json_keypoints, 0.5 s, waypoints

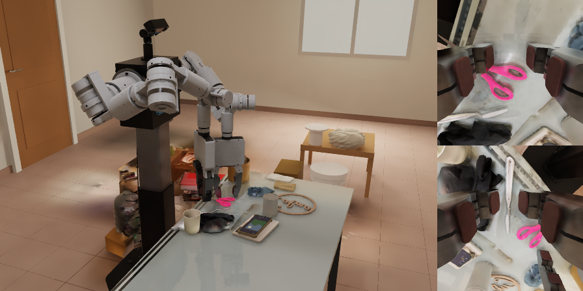R 342 -204 80, -1 0 -100, -61 79 1, 41. L 382 -21 12, -2 3 -100, 91 41 0, 67. Camera 939 -1681 895, -32 88 -34, 94 34 0
{"right": {"points": [343.4, -203.8, 200.1, 360.9, -227.9, 79.9, 323.4, -179.4, 80.3]}, "left": {"points": [383.8, -24.8, 132.1, 421.4, -3.0, 12.1, 342.5, -38.9, 12.2]}}

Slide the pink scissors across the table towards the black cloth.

{"right": {"points": [343.3, -203.8, 199.9, 360.6, -227.7, 79.7, 323.5, -179.7, 80.1]}, "left": {"points": [384.2, -29.9, 132.9, 421.5, -7.5, 12.9, 343.2, -44.8, 13.0]}}
